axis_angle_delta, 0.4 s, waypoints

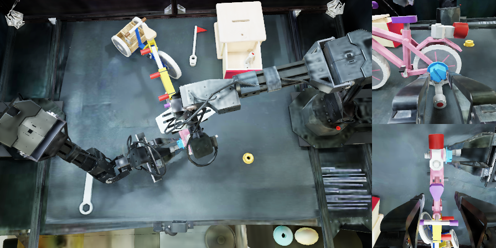R -41 -25 150, 7 3 -100, -35 94 1, 46. L -81 1 44, 36 -93 -6, -93 -36 -7, 24. Camera -290 -27 914, 30 0 -95, -3 -100 -1

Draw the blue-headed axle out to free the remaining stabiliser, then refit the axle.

right position: 0.1 -0.3 -1.3; rotation: 0.85 0.51 0.10 3.7; gripper: 4.6
left rotation: -0.97 0.12 -0.22 0.1; gripper: 0.0
